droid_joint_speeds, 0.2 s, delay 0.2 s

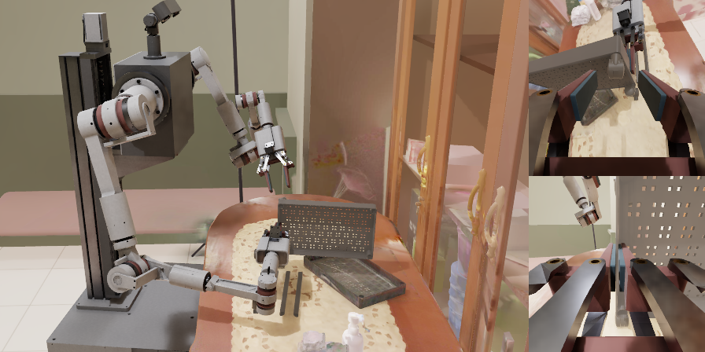R joints 107 -74 -82 -68 102 103 -92, 394 -197 149, 1 100 0, 100 -1 -1, 3. L joints -119 -97 158 -120 -19 90 12, 390 -121 251, 24 -67 -70, -95 0 -32, 48. Camera 510 -1778 889, -9 93 -34, 100 10 0

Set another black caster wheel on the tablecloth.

[0.00, 0.00, 0.00, 0.00, 0.00, 0.00, 0.00, 1.00, 0.17, -0.15, -0.05, 0.28, 0.15, -0.15, 0.24, 0.38]
